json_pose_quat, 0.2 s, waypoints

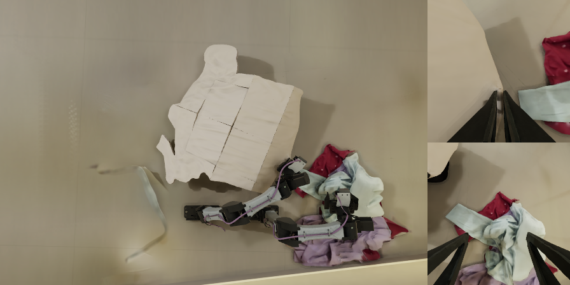R 132 -491 278, 63 -19 -76, 6 -96 28, 90. L 290 -291 170, 62 -29 -73, -55 -82 -14, 9. Camera 329 126 1573, 4 -2 -100, 0 -100 2
{"right": {"position": [0.132, -0.491, 0.278], "rotation": [0.126, 0.934, 0.074, 0.326], "gripper": 0.090}, "left": {"position": [0.290, -0.291, 0.170], "rotation": [0.043, 0.882, -0.294, 0.367], "gripper": 0.009}}

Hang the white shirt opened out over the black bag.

{"right": {"position": [0.132, -0.492, 0.278], "rotation": [0.127, 0.934, 0.075, 0.326]}, "left": {"position": [0.286, -0.286, 0.158], "rotation": [0.032, 0.883, -0.308, 0.353], "gripper": 0.000}}
